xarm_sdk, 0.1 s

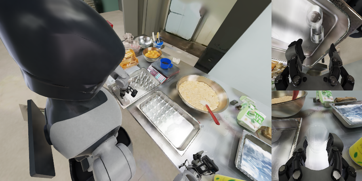R 453 -528 126, 99 -1 -14, -1 -100 0, 52. L 267 195 110, 0 9 -100, -87 -49 -4, 65. Camera 81 -256 843, 34 48 -81, 81 -58 0
right.set_servo_cartesian([452.8, -528.1, 125.7, -179.6, -82.1, -0.8])
right.set_gripper_position(365)
left.set_servo_cartesian([266.8, 195.0, 109.9, -177.6, 4.7, -60.2])
left.set_gripper_position(461)

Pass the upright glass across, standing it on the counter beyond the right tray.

right.set_servo_cartesian([452.7, -528.7, 117.5, -179.6, -82.1, -0.9])
right.set_gripper_position(253)
left.set_servo_cartesian([266.7, 194.6, 102.0, -177.6, 4.6, -60.2])
left.set_gripper_position(462)
